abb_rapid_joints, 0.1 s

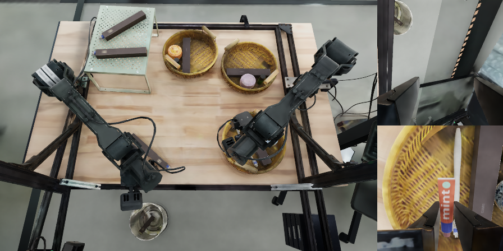R joints 44 109 82 -68 3 111, -226 -212 88, 9 0 -100, 39 -92 3, 14. L joints -45 125 100 -46 29 -61, -407 174 97, -55 13 -82, -83 -23 52, 55. Camera -438 -11 854, 34 0 -94, 0 -100 0
T_ROB_R: MoveAbsJ [44.3,108.8,82.5,-67.7,3.3,110.9], vmax, fine, tool0;
T_ROB_R: g_MoveTo 13.6;
T_ROB_L: MoveAbsJ [-44.9,124.8,99.7,-45.5,29.4,-60.8], vmax, fine, tool0;
T_ROB_L: g_MoveTo 55.5;

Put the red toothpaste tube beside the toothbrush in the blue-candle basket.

T_ROB_R: g_MoveTo 9.0;
T_ROB_L: MoveAbsJ [-43.3,119.0,92.3,-43.5,23.0,-47.0], vmax, fine, tool0;
T_ROB_L: g_MoveTo 56.4;
